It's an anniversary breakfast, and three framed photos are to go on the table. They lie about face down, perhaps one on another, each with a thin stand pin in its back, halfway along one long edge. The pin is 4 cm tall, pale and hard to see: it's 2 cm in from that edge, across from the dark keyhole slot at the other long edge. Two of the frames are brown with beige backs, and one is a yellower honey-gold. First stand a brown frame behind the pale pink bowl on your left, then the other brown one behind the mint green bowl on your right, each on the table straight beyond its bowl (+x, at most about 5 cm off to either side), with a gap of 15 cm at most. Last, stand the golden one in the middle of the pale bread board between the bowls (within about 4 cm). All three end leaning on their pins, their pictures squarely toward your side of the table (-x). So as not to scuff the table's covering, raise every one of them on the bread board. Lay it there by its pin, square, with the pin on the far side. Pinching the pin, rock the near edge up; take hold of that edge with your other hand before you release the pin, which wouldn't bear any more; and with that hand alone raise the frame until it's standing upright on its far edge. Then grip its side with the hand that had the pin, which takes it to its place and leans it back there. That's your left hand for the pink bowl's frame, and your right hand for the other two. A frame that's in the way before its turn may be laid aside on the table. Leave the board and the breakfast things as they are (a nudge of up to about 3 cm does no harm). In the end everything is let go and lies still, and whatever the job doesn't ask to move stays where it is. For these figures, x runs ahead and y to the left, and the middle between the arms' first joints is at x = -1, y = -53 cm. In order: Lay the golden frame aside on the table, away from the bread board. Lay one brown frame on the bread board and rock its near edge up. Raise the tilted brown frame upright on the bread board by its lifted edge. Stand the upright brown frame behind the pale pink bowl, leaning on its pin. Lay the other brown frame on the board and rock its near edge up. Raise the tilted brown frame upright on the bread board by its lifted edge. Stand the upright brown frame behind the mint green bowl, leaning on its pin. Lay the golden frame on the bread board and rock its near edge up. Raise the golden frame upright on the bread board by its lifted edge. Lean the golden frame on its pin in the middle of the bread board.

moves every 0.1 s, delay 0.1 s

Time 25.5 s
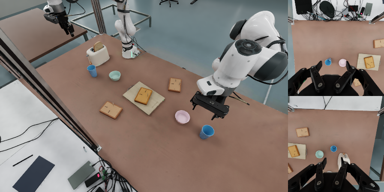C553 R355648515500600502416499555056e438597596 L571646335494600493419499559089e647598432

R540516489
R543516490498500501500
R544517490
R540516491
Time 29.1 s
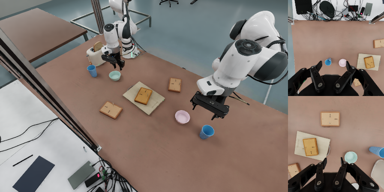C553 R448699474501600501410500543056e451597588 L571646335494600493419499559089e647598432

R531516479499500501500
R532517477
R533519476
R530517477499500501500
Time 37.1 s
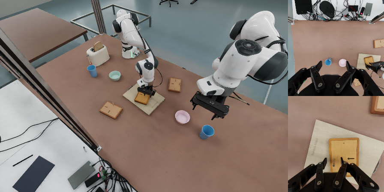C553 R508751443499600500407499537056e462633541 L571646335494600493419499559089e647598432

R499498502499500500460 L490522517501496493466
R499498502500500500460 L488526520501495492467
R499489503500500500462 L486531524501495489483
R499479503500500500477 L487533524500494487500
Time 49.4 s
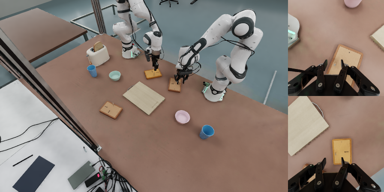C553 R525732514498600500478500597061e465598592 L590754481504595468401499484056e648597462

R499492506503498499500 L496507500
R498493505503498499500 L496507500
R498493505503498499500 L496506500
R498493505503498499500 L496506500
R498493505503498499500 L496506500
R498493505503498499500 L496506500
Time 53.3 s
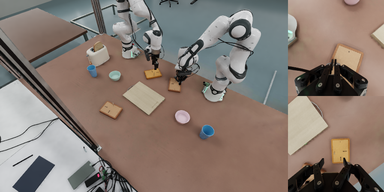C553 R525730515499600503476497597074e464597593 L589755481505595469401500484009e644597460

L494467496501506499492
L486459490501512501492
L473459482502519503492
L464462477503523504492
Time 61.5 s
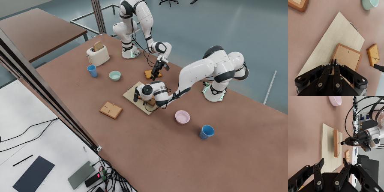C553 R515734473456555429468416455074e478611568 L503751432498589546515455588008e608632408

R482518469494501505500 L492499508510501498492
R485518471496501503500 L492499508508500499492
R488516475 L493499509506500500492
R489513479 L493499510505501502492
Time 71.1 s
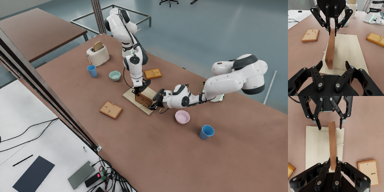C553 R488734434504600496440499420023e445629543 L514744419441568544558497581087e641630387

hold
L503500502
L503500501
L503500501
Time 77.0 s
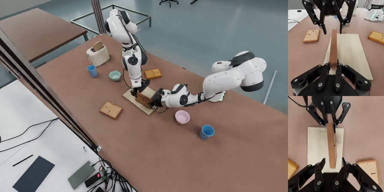C553 R487728432506600499437503422066e445630542 L513743417443571542559500580023e640626390

R479474502499527505500 L511475488
R477484501499529506500 L516470474
R478489501499529506500 L520471459498498503490
R479489500499529506500 L522474452497498504490
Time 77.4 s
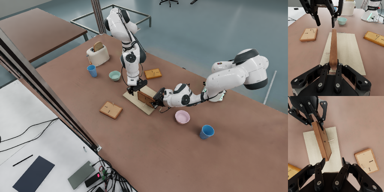C553 R481727432502600499420501440066e445629543 L520740416446571545560496580023e645623391

R485486500498522505500 L514478459497499505490
R486484499498522504500 L512479461497500506490
R485484499497523504500 L510479461497500506490
R487484499497520504500 L504479466496500506490
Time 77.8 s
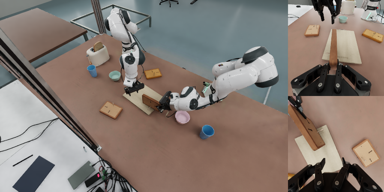C553 R476728431499600500409499459066e446629543 L530740407447572545559494580023e655621391

R485484499497521504500 L507479461496500507490
R485485498497523504500 L510479458495500507490
R487484498497520504500 L505479462495501507490
R486484498496522504500 L508479458495500507490
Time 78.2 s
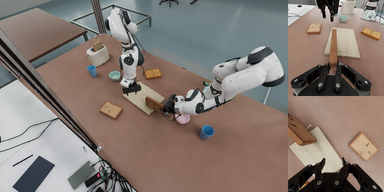C553 R472730430496600500403496476066e446630542 L538739400446572545559494581023e661620391

R485485497496524504500 L510479456495500506490
R488484497496520504500 L505479460495500506490
R486485497496521504500 L508479457495501506490
R486485496495523504500 L510479454495501507490
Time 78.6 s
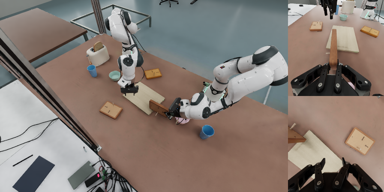C553 R468731430493600500400493495066e447630542 L545740393446572545559494581023e667619392

R488485496496520503500 L505478459495501507490
R486486496495521504500 L507478454495500507490
R485486495495523504500 L508477450495500507490
R488486495495520503500 L503477454495501507490
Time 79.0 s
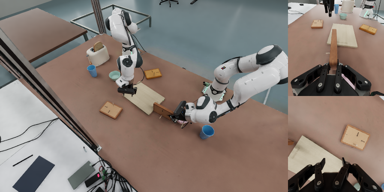C553 R464732429490599501402490514066e448630542 L553740386447572545559493581023e673619394

R487487494494521503500 L505477450494501508490
R486488493494523503500 L508478446494501508490
R488488493494520503500 L504479451494500507490
R488488492494521503500 L507481448494500507490
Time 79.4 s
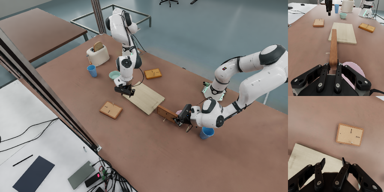C553 R461732429487599501405487530066e449630542 L560739380447571545559493580023e677618395

R487489491493523503500 L509482445494501507490
R490489491493520503500 L505482450494501507490
R488491490493521503500 L508484447494501507490
R487492490492523503500 L510486445494501507490
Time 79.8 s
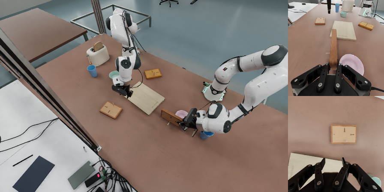C553 R456733429483599501414485549066e449631541 L568740371447572545559493581023e680619395

R489491490493520502500 L505485451495501507490
R487491489492522503500 L504489450495500507490
R485491488492524503500 L502492450496500507490
R483492487491527504500 L496498455498501506490
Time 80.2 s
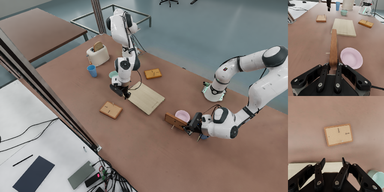C553 R453734428481598501424484563066e450631541 L574741365448572545559492581023e682620395

R482493487490528504500 L488504460500501505490
R482493487490529504500 L479505464503501504490
R482493487489529504500 L471505467506500503490
R481493487489530504500 L467503469508499502490
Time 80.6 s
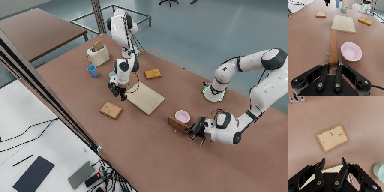C553 R447736427477597502444485581066e451633540 L579745360452573548559487580023e680621393

R481493487489529504500 L468503469508499501490
R482492488489528504500 L470502469507498502490
R484491487489525503500 L472500470506498503490
R488490488490520503500 L474499472504498504490
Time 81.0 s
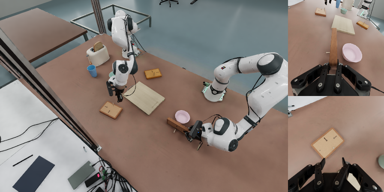C553 R441738425472596502471490595066e452635539 L577746358457571556558474578023e675626388

R489489489491517502500 L475499473503498504490
R490489489492516502500 L475498474502498505490
R490489490492516502500 L475498474502498505490
R491489490492515502500 L475498474502499505490
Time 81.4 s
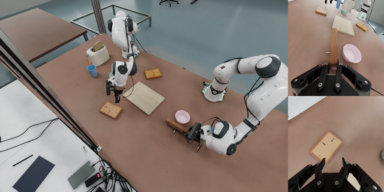C553 R438739424471596502485493599066e453636538 L576747357459570559556468577023e673628386

R491489490492514502500 L475498474502499505490
R494488491493511501500 L476498475501499506490
R496487491494508501500 L476499476499498507490
R498486492495505501500 L477499477499498507490
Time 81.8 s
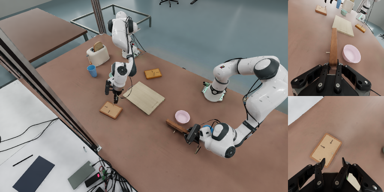C553 R437740424469595502493496600066e453637537 L576746356461569561556465575023e672629384

R498486492495504501500 L478499478498498507490
R499486493495504500500 L478499478498498507490
R498486493495504500500 L478499478498498508490
R498486493496504500500 L478499478498498508490
R498486493496503500500 L478499478498498508490
R498486493496503501500 L478499478498498508490
R498486493496503501500 L478499478498498508490
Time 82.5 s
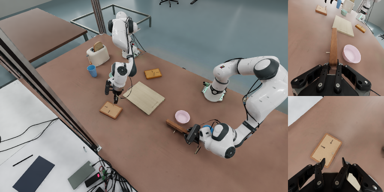C553 R437740424469595502494496600066e453638537 L575746355460569561555465576023e672630384

R498486493496503501500 L479499480498499507490
R497485494496503501500 L482499484499499506490
R497485494496503501500 L488499490500500505490
R497485494496503501500 L492499494500500504490
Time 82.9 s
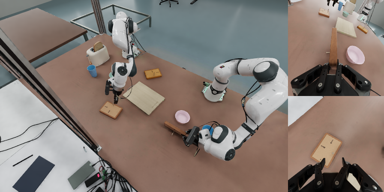C553 R437740423469595502494496600066e453638537 L571747351457568559555468577023e671632382

R497485494496503501500 L495499496500500503490
R497485494496503501500 L496499497499500503490
R498487495496503500500 L496499497499500503490
R499490498497502500500 L496499497499500503490
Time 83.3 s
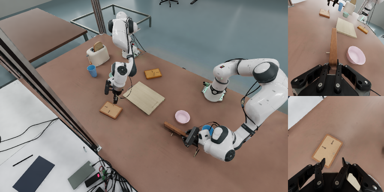C553 R436738422469595500496498600066e453638537 L571747351457568559555468577023e671633382

R500493501 L496499497499500503490
R500495503 L496499497499500503490
R500495503 L496499497499500503490
R501495503 L496499497
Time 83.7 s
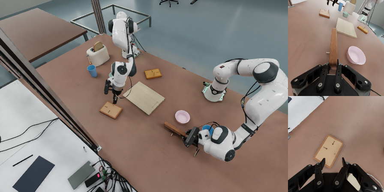C553 R436737421468595499496499600066e453638537 L571746351456568559556469577023e671633382

R501496504 L497499498
R501496504 L498499499
R501497504
R500497504
R500497504
R500497504
R501497504
R501497504
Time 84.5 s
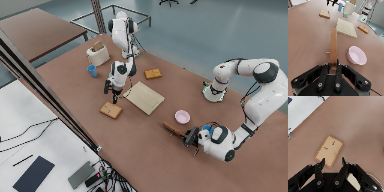C553 R436737421469595499497500600066e453637537 L570746350456568559556470577023e672634382

R501498504
R500500504
R500501504
R500501503
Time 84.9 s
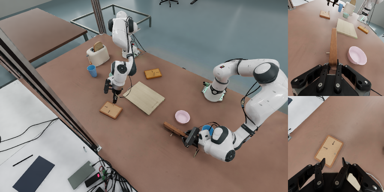C553 R436736421469595499497500600066e453637538 L570746350455567559556470577023e672634381

R500501502
hold
hold
R500501501500500500489 L500499500501500500540
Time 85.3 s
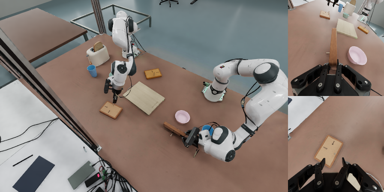C553 R436736422469595499497500600066e453636538 L570746350455567559556470577023e672634381

R500501501500500500489 L500499500501500500540
R500501501500500500490 L500499500501500500540
L500499501501500500532
L500499501501500500520
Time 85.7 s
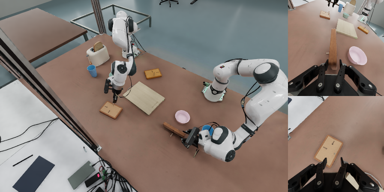C553 R436736422469595499497500600056e453636538 L570746350455567559556470577057e672634381

L501500501501500500508
hold
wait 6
R496509500 L505492494
R493518499 L510485488
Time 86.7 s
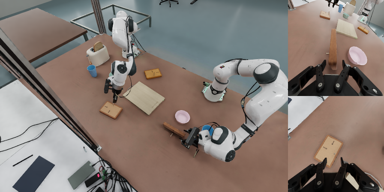C553 R436736422469595499497500600056e453636538 L570746350455567559556470577065e672634381

R491526499 L514479482
R489532498 L517475479
R489535496 L517471480
R489536494 L517469482
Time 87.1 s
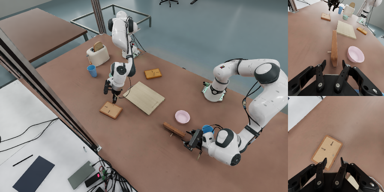C553 R434742423468595499497500600056e453637537 L574741344454565560556470577065e674634382

R490533493 L514466487
R492528493 L511466492498501498500
R493523493 L509468496498501497500
R494517492 L507471500498501497500
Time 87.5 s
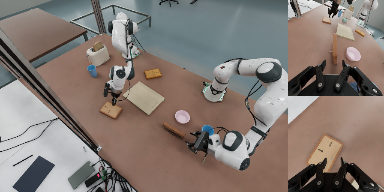C553 R431750424468595500497499600056e452640536 L576732340453564560557470577065e675633383

R495513492 L506476502498501496500
R496511492 L505480503498501496500
R496511492 L505483504498500496500
R496511492 L505485504499500496500
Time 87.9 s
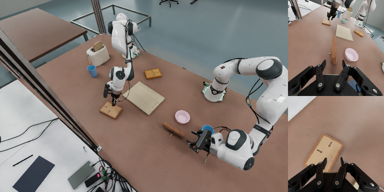C553 R431752424468595500497499600056e452641535 L576727339453565560558471576065e675630384

R496511492 L506486504499499496500
R496511492 L506486504499499496500
R496511492 L506487503499499496500
R497510492 L506490504499499496500
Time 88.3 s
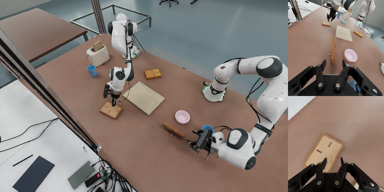C553 R431753424468595500497499600056e452642535 L577724339453564560558471576065e675629385

R497509492 L505492504499500496500
R497508492 L505494504499500495500
R497508492 L505495504499500495500
R498507492 L504495503499499495500
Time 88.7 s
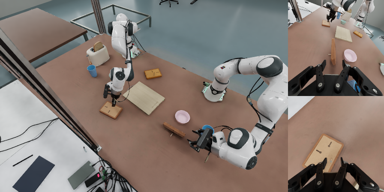C553 R430753424469595499497500600056e452642535 L577723339453564560558471576065e675628386

R499505492 L504495503499499495500
R500503494 L504495503499499496500
R501501496 L504495503499499496500
R501499499 L504496503499499495500
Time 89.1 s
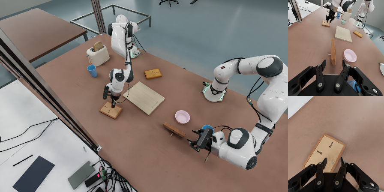C553 R429756422469595499497500600056e451645534 L577723339453564561558471576065e675628386

R502498500 L505496503498499495500
R502497501 L505496503498499495500
R501497501 L505496503498499495500
R501498501 L505496503498499495500
R501498502 L504496503499499495500
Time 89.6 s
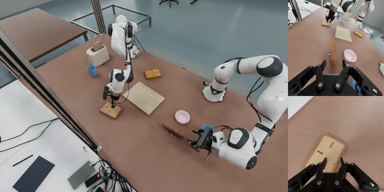C553 R430755421469595499497501600056e451645534 L577723339453564560558471576065e675628386

R501498502 L504497503499499496500
R501498502 L504499504499500496500
R501498502 L503501505
R501498502 L502502506
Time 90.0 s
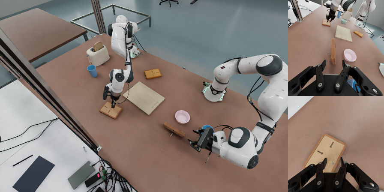C553 R430755421469595499497501600056e451645534 L577721339454566559557471577065e674627387

R501498502 L502503506
R500498502 L502503505
R500498502 L502502504
R499497502 L502501502
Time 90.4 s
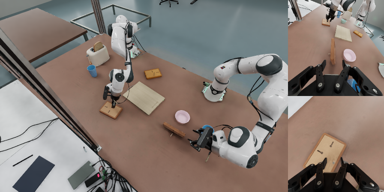C553 R430756421469595499497501600056e451645534 L577722340455566560557470576065e674626387

R499497502
R499497502
R499497502
R499497502 L501502500
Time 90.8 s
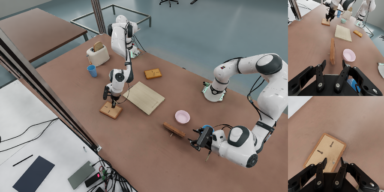C553 R430756421469595499497501600056e451645534 L578721340455567560557470577065e674626387

R499498502 L501502500
R499498502 L500502499
R499498502
R499498502
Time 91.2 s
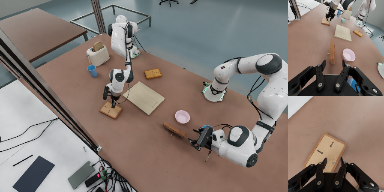C553 R430755421469595499497500600056e451645534 L578722340456567560557469576065e674625388

R500498502
R500498502
R500498501
R500498501
R500498501501500500460 L499500498500499501510
R500499501501500500460 L499500498500499501510
R500499501501500500460 L499500499500499501509
R500500500500499500462
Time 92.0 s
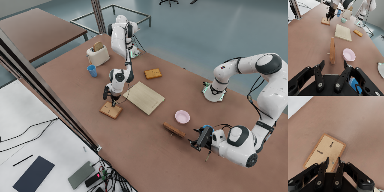C553 R430755422469595500497500600024e451645534 L578722340456567559556469577075e674625388

R500500500500499500477
R500500500500499500488
R500501501500499499492
R500501501500499499492
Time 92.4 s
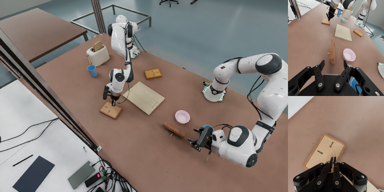C553 R430755421469595499497500600009e451645534 L578722340455567559556470577075e674625388

R500501501500499499492
hold
hold
hold
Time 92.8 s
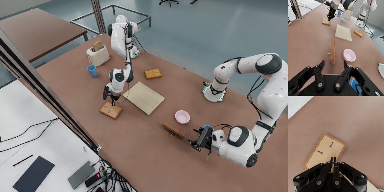C553 R430755421469595499497500600009e451645534 L578722340455567559556470577075e674625388

hold
R501492501 L490501509496501498500
R501482501 L478502518492501495500
R502478501 L474502522491501494500
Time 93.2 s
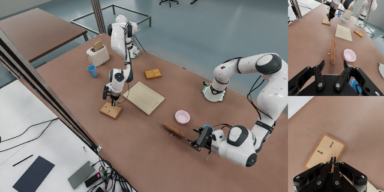C553 R429754421469595499496500600008e451644534 L576723341455568558556471578075e672624389

R506473504502495499493 L469502528489502491500
R510471508504490498493 L468502530488502490500
R511473509504489497493 L473502525489502490500
R513476511504487496493 L472502526488502490500
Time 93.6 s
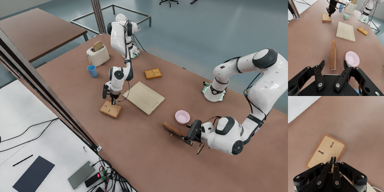C553 R431749421470595498490498599008e451642535 L566723348459575552555475579075e668619392

R514480512505485496493 L472502526487501490500
R513485512505486496493 L475502522488501491500
R514487512505484496493 L475503525487502490500
R515488512506483496493 L474503526486502489500
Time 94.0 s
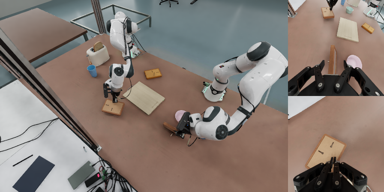C553 R435744423474596498472494596008e450637537 L556724358465583544553479582075e660613399

R513489511505485496493 L477503522486503490500
R514488512505484496493 L476503524485503489500
R514488512505483495493 L475503525484503489500
R513489512504485496493 L478502520485503490500
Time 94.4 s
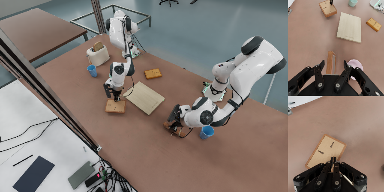C553 R439743425477597498454491588008e449635539 L547726367473590535552483584075e653610404

R514490512504485495493 L477502523485503489500
R514490512504484495493 L477502524484503489500
R513491511504485495493 L479502521485502490500
R514491510504485495493 L478501524485502491500
